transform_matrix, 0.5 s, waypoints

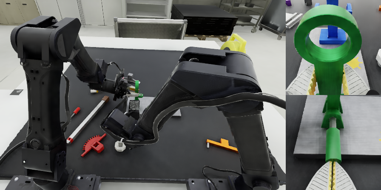R 269 62 29, 87 1 -49, 2 -100 2, 0. L 360 63 91, 2 -97 -26, -100 -2 -1, 22. Camera -155 38 522, 76 -1 -65, 2 -100 4
right matrix: 0.488 0.017 0.872 0.269 0.021 -1.000 0.007 0.062 0.872 0.015 -0.489 0.029; gripper: 0.000
left matrix: 0.000 -1.000 0.025 0.360 -0.259 -0.024 -0.966 0.063 0.966 -0.007 -0.259 0.091; gripper: 0.022

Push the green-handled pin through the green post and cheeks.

right matrix: 0.494 -0.001 0.869 0.289 0.003 -1.000 -0.003 0.063 0.869 0.004 -0.494 0.029
left matrix: 0.000 -1.000 0.025 0.360 -0.259 -0.024 -0.966 0.063 0.966 -0.006 -0.259 0.091; gripper: 0.020
